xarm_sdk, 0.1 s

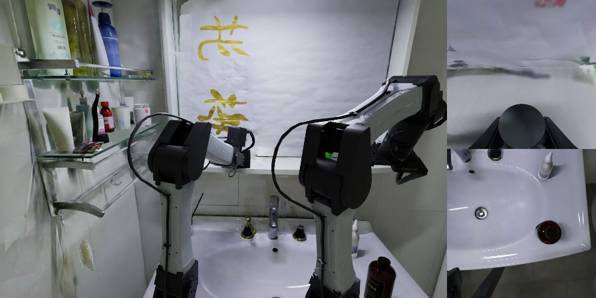R 194 -326 419, 46 -1 -89, -6 -100 -1, 98. L 496 35 363, 94 -3 -33, -3 -100 1, 30. Camera -402 19 665, 96 7 -28, 7 -100 -1
right.set_servo_cartesian([193.8, -326.1, 418.6, -179.2, -27.4, -3.5])
right.set_gripper_position(850)
left.set_servo_cartesian([495.5, 34.7, 363.0, 178.8, -70.8, -0.3])
left.set_gripper_position(256)

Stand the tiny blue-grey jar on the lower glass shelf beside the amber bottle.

right.set_servo_cartesian([193.9, -326.2, 418.4, -179.2, -27.4, -3.5])
left.set_servo_cartesian([489.4, 53.8, 395.9, 180.1, -69.3, 3.1])
left.set_gripper_position(0)
